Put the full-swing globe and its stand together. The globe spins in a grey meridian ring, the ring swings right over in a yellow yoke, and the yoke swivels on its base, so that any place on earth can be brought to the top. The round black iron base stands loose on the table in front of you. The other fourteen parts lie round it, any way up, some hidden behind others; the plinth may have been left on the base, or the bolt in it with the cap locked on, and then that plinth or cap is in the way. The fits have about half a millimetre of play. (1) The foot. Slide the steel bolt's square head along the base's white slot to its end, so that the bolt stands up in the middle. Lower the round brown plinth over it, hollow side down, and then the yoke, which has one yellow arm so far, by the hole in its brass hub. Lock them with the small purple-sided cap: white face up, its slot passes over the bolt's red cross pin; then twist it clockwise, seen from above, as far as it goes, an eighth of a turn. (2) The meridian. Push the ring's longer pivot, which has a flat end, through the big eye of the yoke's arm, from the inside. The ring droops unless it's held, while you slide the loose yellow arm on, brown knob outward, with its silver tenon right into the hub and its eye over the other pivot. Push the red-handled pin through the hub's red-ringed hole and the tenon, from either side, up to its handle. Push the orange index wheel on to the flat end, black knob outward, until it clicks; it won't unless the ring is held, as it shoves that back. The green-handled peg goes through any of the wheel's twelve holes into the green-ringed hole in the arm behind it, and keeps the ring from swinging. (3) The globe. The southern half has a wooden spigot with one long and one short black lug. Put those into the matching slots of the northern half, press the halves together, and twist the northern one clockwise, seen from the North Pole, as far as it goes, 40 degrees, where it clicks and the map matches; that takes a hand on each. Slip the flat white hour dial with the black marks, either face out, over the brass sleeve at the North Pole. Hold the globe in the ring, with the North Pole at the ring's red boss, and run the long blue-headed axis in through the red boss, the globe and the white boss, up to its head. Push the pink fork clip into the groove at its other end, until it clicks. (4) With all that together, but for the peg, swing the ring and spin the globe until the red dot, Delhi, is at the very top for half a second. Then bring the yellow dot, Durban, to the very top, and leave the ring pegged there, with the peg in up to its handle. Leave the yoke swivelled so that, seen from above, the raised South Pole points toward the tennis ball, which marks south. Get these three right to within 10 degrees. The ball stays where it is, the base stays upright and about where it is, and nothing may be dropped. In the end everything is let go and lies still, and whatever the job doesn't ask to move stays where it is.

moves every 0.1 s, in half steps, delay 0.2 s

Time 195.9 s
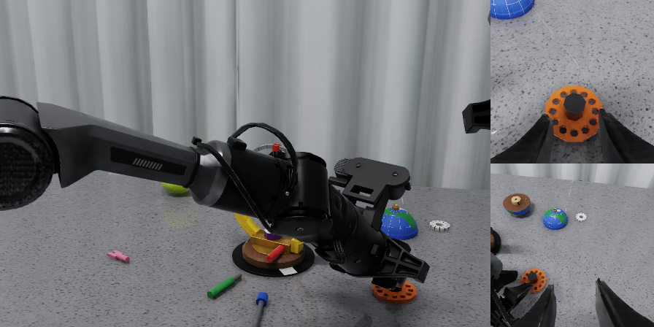C519 R565543387502556583600495500028 L541592409555565553572496430033

L486484443497536480500
L486476458500530474500
L492478475504520471500
L500482486504514471500
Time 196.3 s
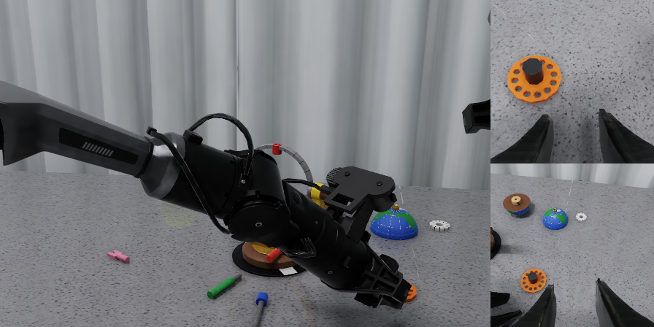C519 R565543387502556583600495500028 L538591398568564536554491416033

L508490499508510471500
L509494509510506468500
L509500539518498469500
L508502561522488469500
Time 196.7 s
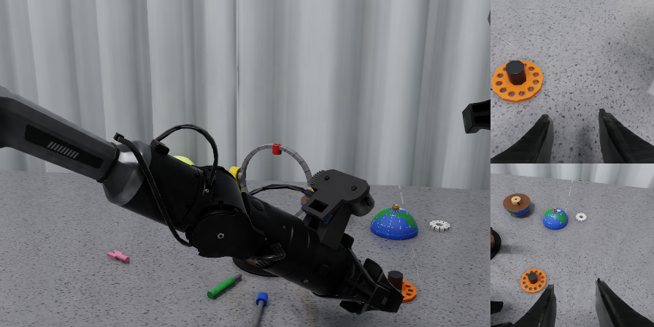C519 R565543387502556583600495500028 L537589394578554530542489410033

L508502557517486475500
L506506558514484482500
L506506558510482486500
L506504560510482486500
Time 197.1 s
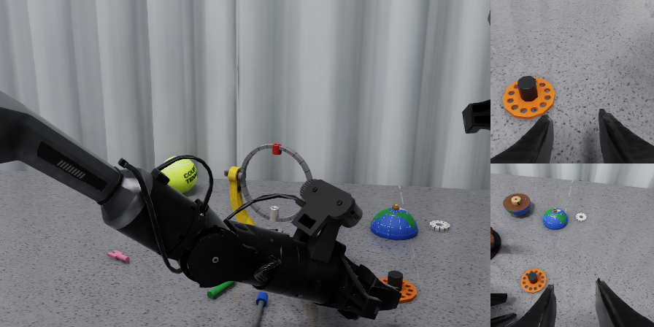C519 R565543387502556583600495500028 L538591399584542535541495409033

L506502556510482486500
L506492546506484487500
L508488541506486487500
L512488541504488487500
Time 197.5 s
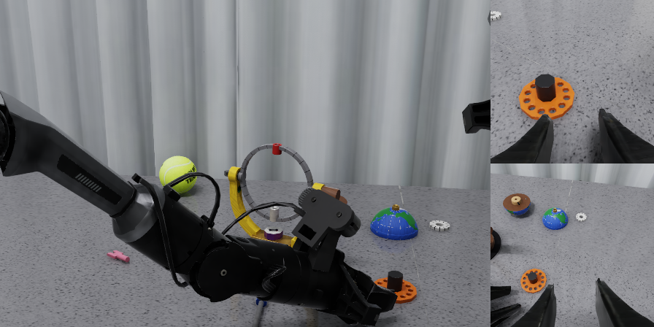C519 R565543387502556583600495500028 L538594404582540541545499411033

L514488541504490487500
L512490541505488489500
L512490541505488489500
L511490539505490489500
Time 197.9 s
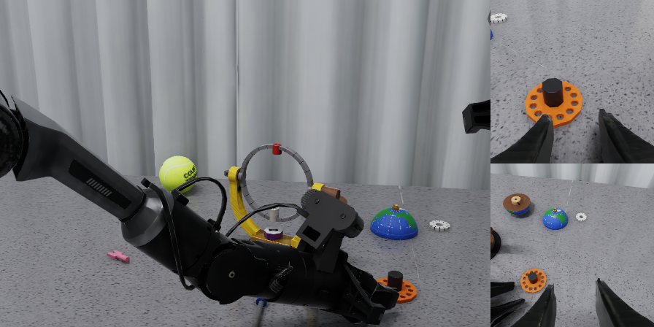C519 R565543387502556583600495500028 L539595406582539543547499412033

L507488533504490487500
L504486530502490488500
L504482526502490488500
L504482526502492488500
